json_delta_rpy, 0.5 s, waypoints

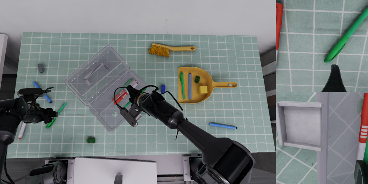R 283 -22 95, 24 23 -94, 70 63 33, 10. L 210 335 109, -2 -1 -100, 2 -100 0, 49. Camera 147 12 868, 21 -6 -98, -1 -100 6

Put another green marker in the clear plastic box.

{"right": {"position": {"x": 3.3, "y": 1.1, "z": 2.9}, "rotation": {"roll": 0.3, "pitch": -0.5, "yaw": 0.0}, "grip": 0.00}, "left": {"position": {"x": -17.5, "y": 121.6, "z": -31.9}, "rotation": {"roll": -0.2, "pitch": -0.9, "yaw": -14.8}, "grip": 0.50}}
